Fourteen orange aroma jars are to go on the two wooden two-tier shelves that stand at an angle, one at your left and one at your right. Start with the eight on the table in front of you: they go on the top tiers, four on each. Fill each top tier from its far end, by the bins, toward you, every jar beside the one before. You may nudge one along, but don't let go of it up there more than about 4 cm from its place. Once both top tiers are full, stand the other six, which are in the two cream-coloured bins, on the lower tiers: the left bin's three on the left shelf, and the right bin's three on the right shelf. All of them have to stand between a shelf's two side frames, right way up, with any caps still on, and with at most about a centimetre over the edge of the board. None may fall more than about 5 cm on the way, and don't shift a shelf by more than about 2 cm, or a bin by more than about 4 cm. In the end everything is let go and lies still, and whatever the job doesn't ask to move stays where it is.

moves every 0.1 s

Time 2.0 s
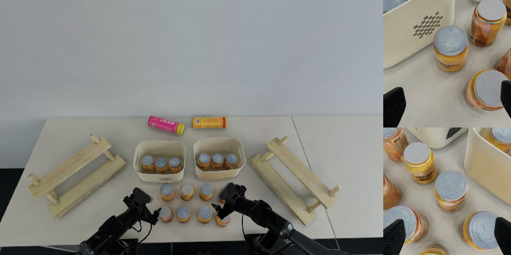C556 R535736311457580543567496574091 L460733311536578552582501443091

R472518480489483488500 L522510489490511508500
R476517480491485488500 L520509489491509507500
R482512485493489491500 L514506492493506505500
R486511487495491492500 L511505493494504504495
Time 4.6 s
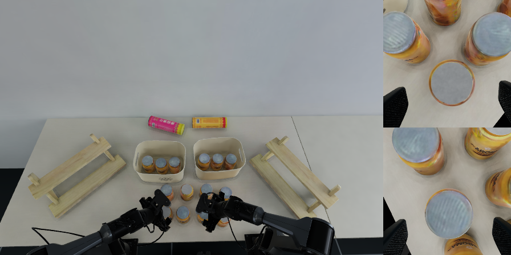C556 R523747299471595515539497592087 L473741304530590532571501429087

R493529503 L504531504
R494529503501499502500 L504531504500499499500
R495522502 L503524504
R495517502 L503518503
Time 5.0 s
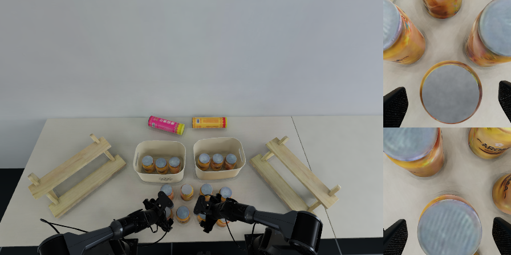C556 R521756300471594515538497592087 L474751305529591531571501429087

R497511501 L501513502
R498509501 L500510501
R499506500500500501485 L499506500500500499484
R500503499500500501485 L498504500500499499484
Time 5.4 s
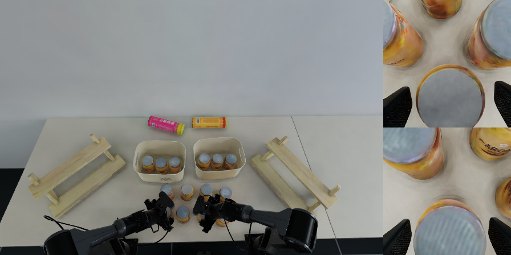C556 R520759300470594515538497592076 L475753306530590531571501429075

R501502499500501501493 L497503500500499500492
L497503499
L497503499
L497503499
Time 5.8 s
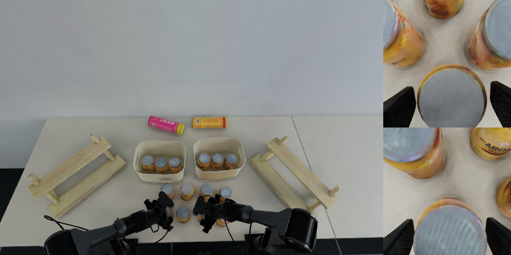C556 R520759300470594515538497592073 L475753306530590532571501430071

R500501500500500500460 L498503499499500500460
R500500500500500500460 L499502499499500499460
R500500500500500500460 L499501500500501500460
R500500500500500500460 L499501499500500500460
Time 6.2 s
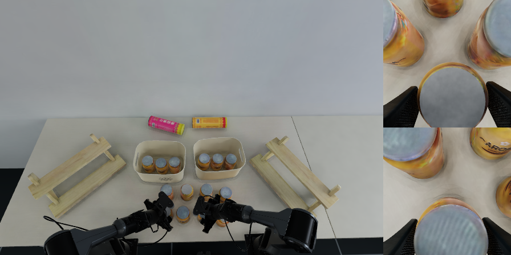C556 R520759300470594515538497592063 L474754306530590531571501429063

R500500500500500500460 L499501499500500500460
R500491500 L499493499
R500483500 L499485499
R500474501500501500490 L497476500500499500490
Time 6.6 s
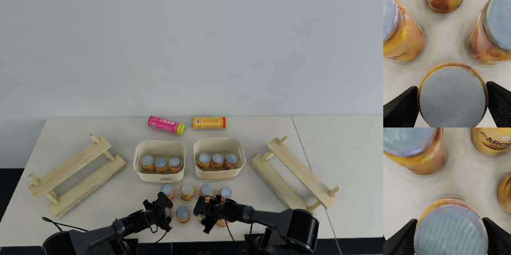C556 R521758299472595514539498592063 L473753305528591530571501430063

R497465505501502502490 L499468504
R495471506502501503490 L503472506502499497490
R496481505502501502490 L505480506502500497490
R497489504 L506486505502500497490
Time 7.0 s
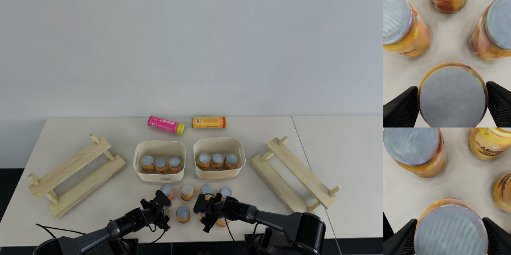C556 R521752299472595514540499592063 L471749305527592530572501431063

R497491504 L507488505502500497490
R497491505503500502490 L507488506502501497490
R496490505503500503490 L508488506503501497490
R496492505502500502490 L506490504502501497490
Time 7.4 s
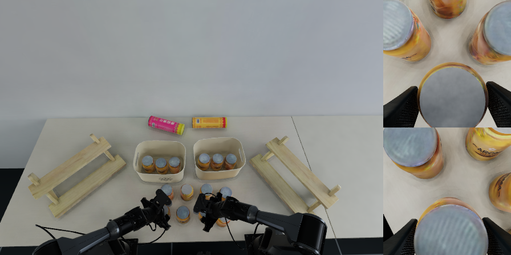C556 R521751300471594515540498591063 L472747306528591530572501430063

R497495503 L504494502
R499498501 L501497501
hold
hold
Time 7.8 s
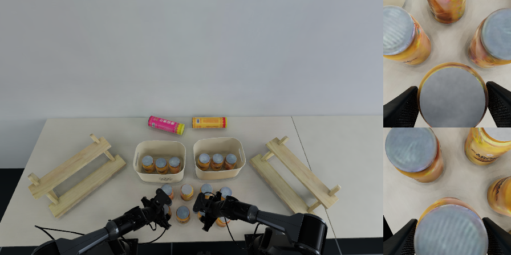C556 R520750300470594516540498592063 L473746306530590531571500430063

hold
hold
R502487503500503501490 L494490504500497500490
R504473507501506501490 L488480508500495500490
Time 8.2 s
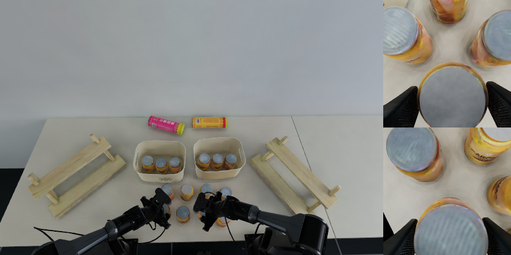C556 R520748300470594516541498591063 L472744307529590532573500431063

R508464513501510501490 L483476510500494501490
R513462517501514501490 L481478510500494501490
R515466517500514501490 L482482509499495501490
R520470518500515501490 L479483511499494501490
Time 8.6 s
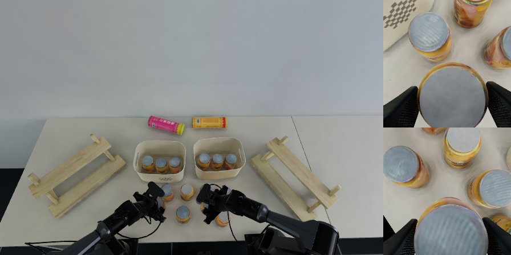C556 R524736305471593521553497585063 L465736311526590534578501437063

R523472520500516500490 L477481514499493501490
R527474521500516500490 L474480517500492501490
R529476522500517500490 L473480518500492500490
R531479522500517500490 L473482518499492500490
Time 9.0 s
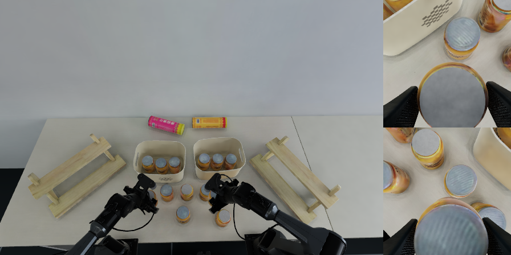C556 R532727312475593526568497573063 L456729317522590536584501446063

R531480522500517500490 L473483519499491500490
R532482523500516500490 L473485519499491500490
R532483523500516500490 L473487520499491500490
R533485523500516500490 L473489521499491501490
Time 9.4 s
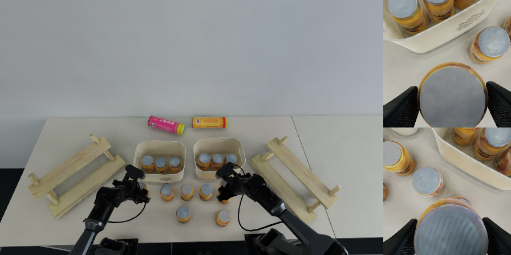C556 R543721319482593531582497558063 L446723324518590540590501456063

R532486522500515500490 L473489521498491500490
R533488522500515501490 L473490522498491500490
R532489522500515501490 L473490522498490500490
R532490522500515501490 L473491522499490500490
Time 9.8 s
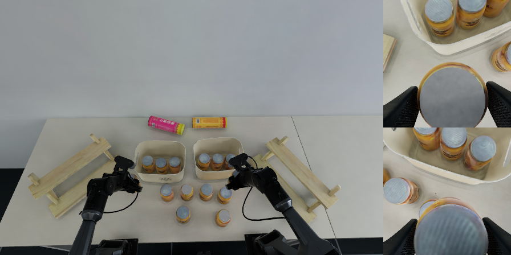C556 R554717327488593535591496541063 L436718331513590541594502467063

R532492522499515500490 L472492523499490499490
R532494523498515500490 L472492523499490499490
R533495523498515501490 L472493523498490499490
R533496523499515501490 L473493523498490499490
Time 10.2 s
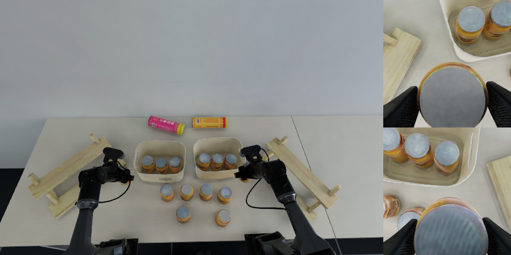C556 R565714334495593537597496524063 L425714339508590543598502479063

R533496523499514501490 L473494524499490499490
R533497524499514501490 L472495524499490499490
R533497524498514501490 L471495524499489499490
R534499524498515501490 L471495524499489499490
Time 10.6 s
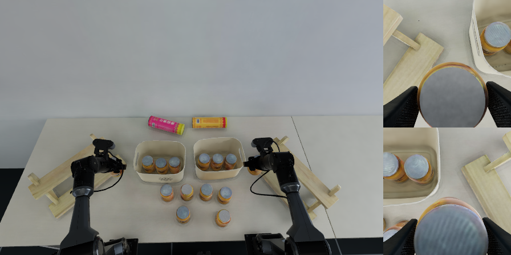C556 R576712341501593537600496507063 L416711347503590544599501490063

R534499523499515501490 L471496524499489499490
R535500523499515501490 L470497524499488500490
R536501523499515501490 L469498523498488500490
R537502524499516501490 L468499523498488500490
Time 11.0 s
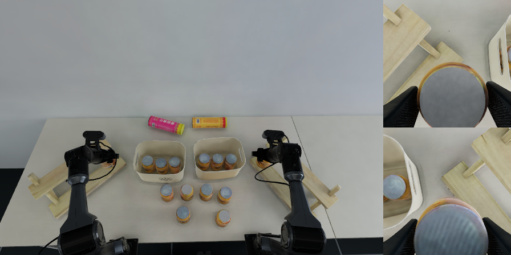C556 R587711349506593536599498490063 L406709355498590544600501502063

R537503524499516500490 L468499523499488500490
R537504523499515500490 L468501524499488500490
R538504522499515500490 L469501524499489500490
R538506522499515501490 L469503524499489500490
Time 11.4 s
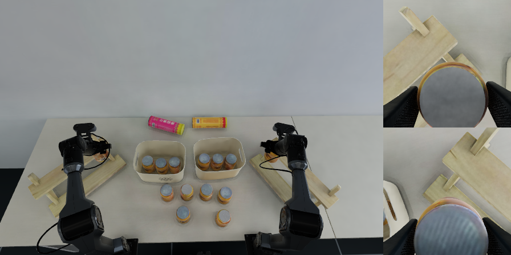C556 R598712357512594533596497473063 L395708363493590543599501514063

R538507522499515501490 L469504524499489500490
R538510522499514500490 L469507523499489500490
R537512521499514500490 L469509523499489500490
R534515519499512500490 L472513521499490500490
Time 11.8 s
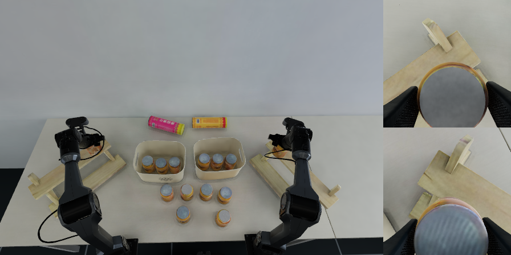C556 R610715364516594530591497459063 L385710371488590542597501525063

R529515517500511500490 L476514518500492500490
R524514514500508500490 L481514514500493500490
R519513512501506500490 L485512511500495500490
R515512510501504500490 L488510509501496501490
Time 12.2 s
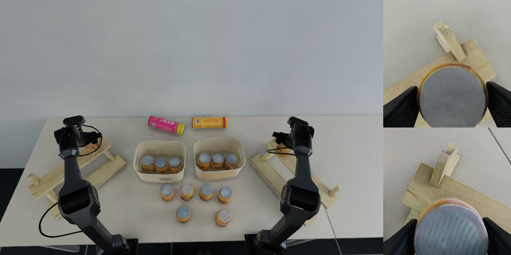C556 R616720367518595527587497451063 L380715374487591540595500530063

R513510508501503499490 L491509508501498501490
R511509507 L492508507
R508506506 L494506505
R507506505 L494505504
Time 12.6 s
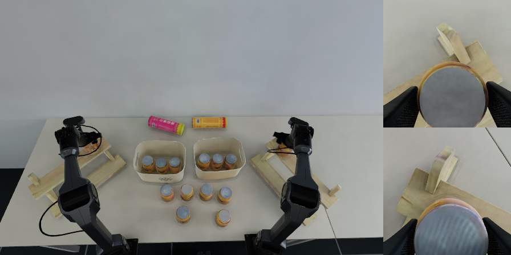C556 R618722369519594527586497450063 L379718376487591540595500531063

R507508504 L495506504
R507510504 L495508504
R506512503 L495509503
R505510502 L496509502
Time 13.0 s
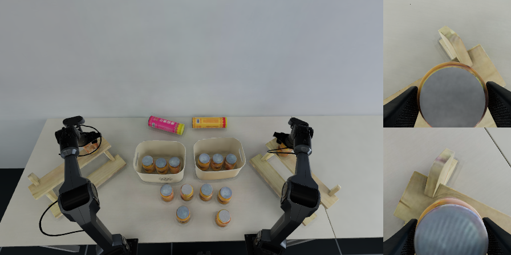C556 R619724370519594528586497450063 L378719377486590541595500532063

R504507502 L497507501
R504504501 L498505500
R504504501 L499504500
R504504501 L498504500
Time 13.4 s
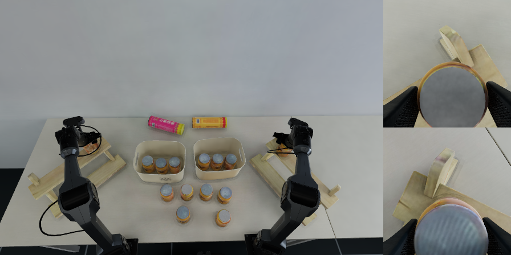C556 R619725370519594528586497450063 L377719377486590541595500532063

R504504501 L499504500
R504503501 L499504500
R502502500 L499503500
hold
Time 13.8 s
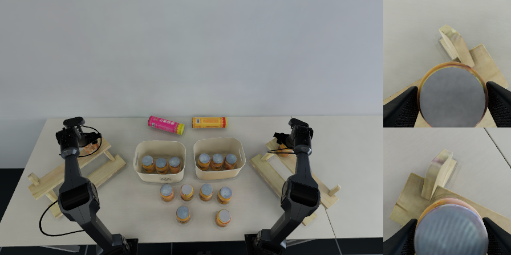C556 R620725370519594528586497449063 L377720377486590541595500532063

hold
hold
hold
R500500500500500500514 L500500500500499500514
R500500500500500500511 L500500500500499500511
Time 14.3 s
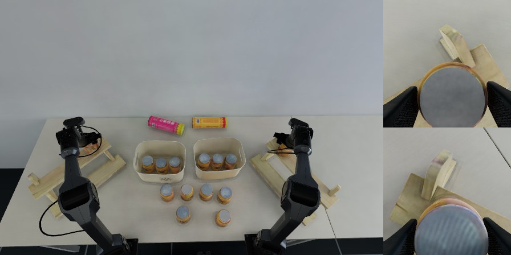C556 R620725370520594528586497449069 L377720377486590541595501532069

R500500500500500500508 L500500500500499500508
hold
L501501499
L501501499
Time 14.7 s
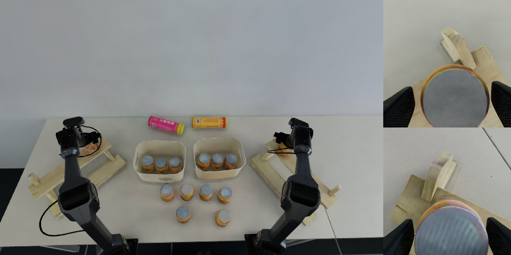C556 R620725371520594528586497449074 L377720377485590541595501533073

R498491497 L502488496
R497481495 L503476493
R495471492501500500500 L507467488500502500500
R493466490501499500500 L511464484501503500500
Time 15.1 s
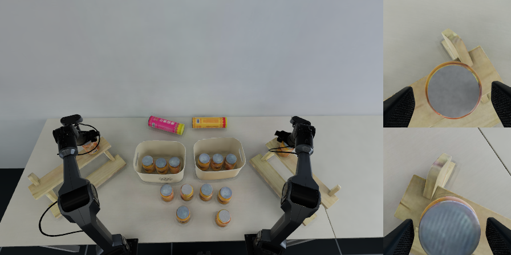C556 R620719369520594529586497449074 L378713375485590542594501533073

R487472484502495499500 L520472479502506501500
R481479479502492499500 L527481476502509501500
R476488476502488499505 L533491474501512500507
R472494476502486499505 L537497476501513499507
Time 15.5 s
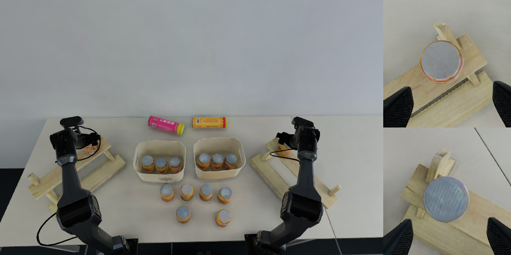C556 R616712362521592533589496455077 L385705367487589544597502525078

R471498477503485499506 L539500478502514499508
R470499477503484500500 L539501478502514499505
R469501478502483500506 L539502478501515500500
R469502478502483500500 L539503478501515500500
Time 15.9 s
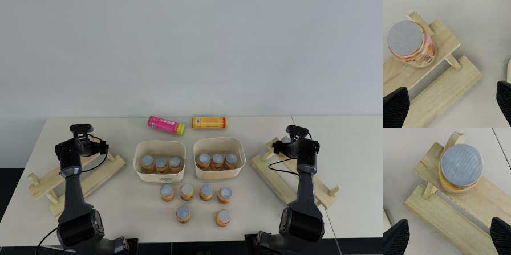C556 R608711353516591538595496470084 L397705359493588547599502511084

R469504478501483500500 L539505478501515499500
R469505478501484501500 L539506478501514499500
R469506478501484501500 L539507478501514499500
R468506478501483501500 L539507478501514499500
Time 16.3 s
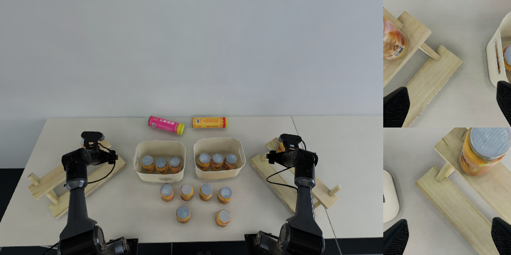C556 R600712344509591541599496486085 L409706351500588548600502496084

R468507478501483501500 L539508478500514499500
R469507478501483501500 L539509478500514499500
R469508478501483501500 L539510477500515499500
R469509477501483501500 L539511477500515499500
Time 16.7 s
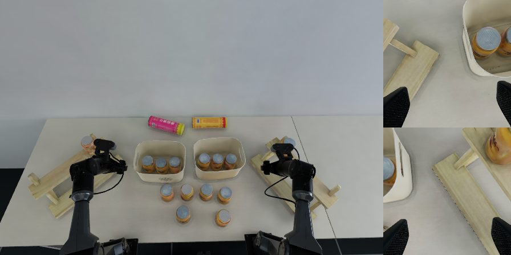C556 R592714336502590543600496503085 L421708344507588548598502481084

R469510477501483501500 L539511477500514499500
R469511476500483501500 L538511478500514499500
R468511476500484501500 L538511478500514498500
R468512476499484502500 L538512477500514498500
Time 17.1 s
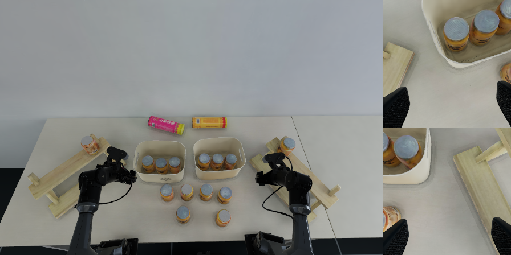C556 R584717328496590544598495519085 L434711337515588546594502466084

R468513475499484502500 L538513477500514499500
R468513475498483502500 L538513477500514499500
R469513474498483502500 L537513477499513499500
R469513474498483502500 L536514477499512499500
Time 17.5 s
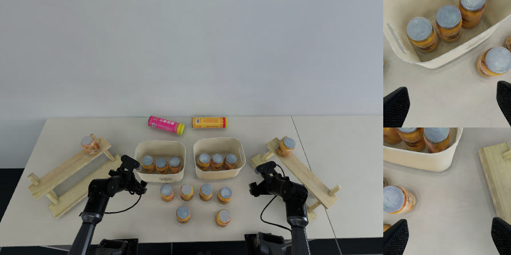C556 R575720320488590543593496536085 L447715329523587543587501451084

R469514474499484502500 L535515477499512500500
R469515474499484501500 L534516478499512500500
R469516475498484501500 L534516478499512500500
R470516476498485501500 L534517478499511500500
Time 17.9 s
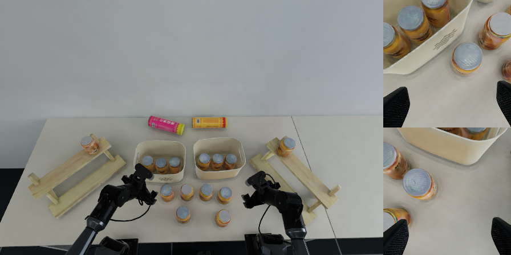C556 R566724312480590539585496552085 L459719322529587539579501439084

R473517476499486501500 L534517478500511500500
R474517477499487501500 L533518479500511500500
R475518478499487501500 L533519479500511500500
R475518479499487501500 L533520479499511500500
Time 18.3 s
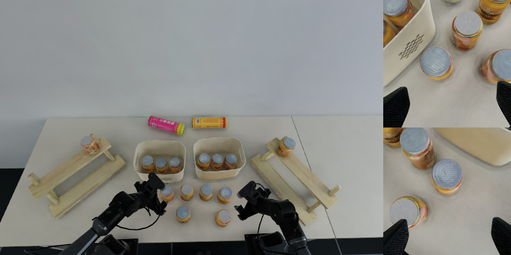C556 R558729304473589536576496565085 L471724315535587536570501429084

R475520480499487500500 L532523480499511501500
R475521481500488500500 L532525481499511501500
R478521484500490500500 L529526483499510501500
R482519487500492501500 L525524485499509501500
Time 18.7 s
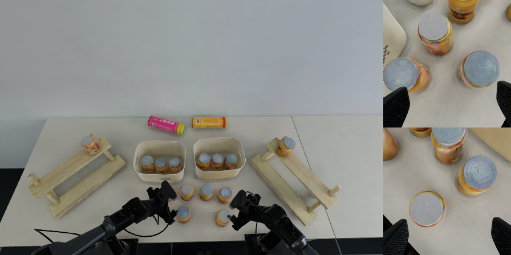C556 R550736298469590532566497575085 L482730309539587531561501421084

R486516490500494501500 L521520488499507501500
R488514492499495500500 L517518490499505502500
R491512494499497500500 L513517492499504502500
R493511495499497499500 L509516494499503502500
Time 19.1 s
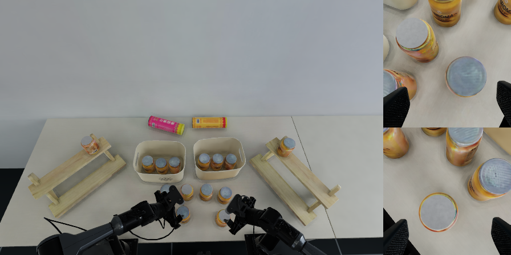C556 R547739296466589531562497578085 L488735307541587528556501417084

R495511496 L507515495499503501500
R496509497 L504512496
R497509497498498499500 L503512495
R496509497 L504512495499502502500
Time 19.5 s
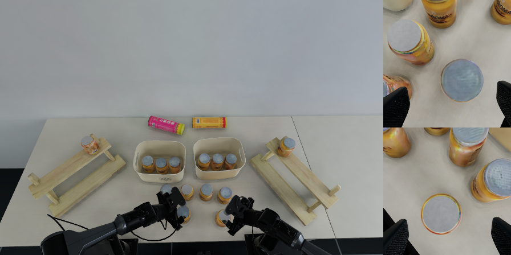C556 R546741296466589531561496579085 L490737306542587528555500416084

R496510496498498499500 L504513495499502502500
R495511496499498499500 L504513496499503502500
R497509496 L502511497499502502500
R498507497 L500509497
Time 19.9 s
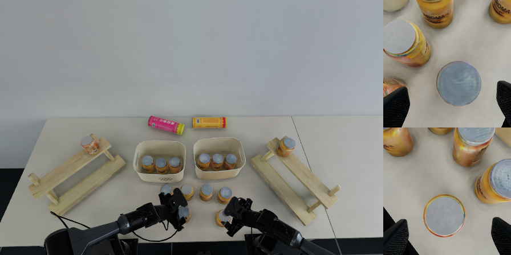C556 R545742295465589530560496580085 L492738306542587527554501416084

R499505498 L499508497
R500505498 L499507496
R500505498 L499507496
R500505498 L499507497
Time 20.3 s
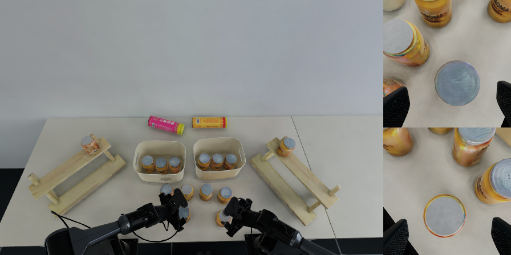C556 R545743295465589530560496580085 L492739305541587527553501415084

R500504498 L499506498
R500502499 L499503499
hold
hold
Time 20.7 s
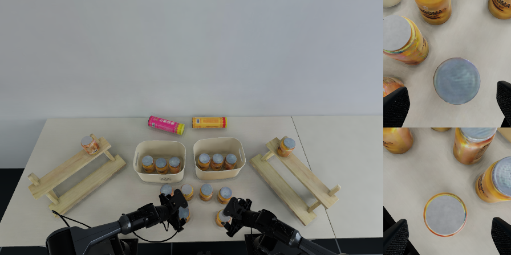C556 R545743295466589529560496580085 L492740305540588526553501415084

hold
R496512499499498500500 L505512499500501500500
R493524499 L510523498500502500500
R492529501 L510528500
R492527503 L509527502
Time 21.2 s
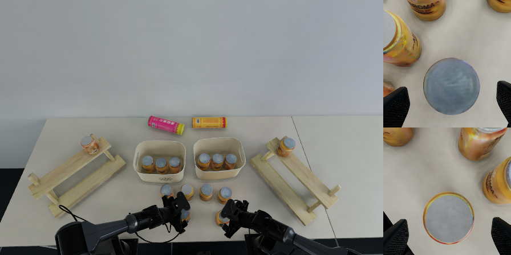C556 R543751295466590527557497582085 L494748304540588525551501414084

R493520504 L507520503
R494515503 L506515503
R496510502 L504509503
R497507501 L503507502
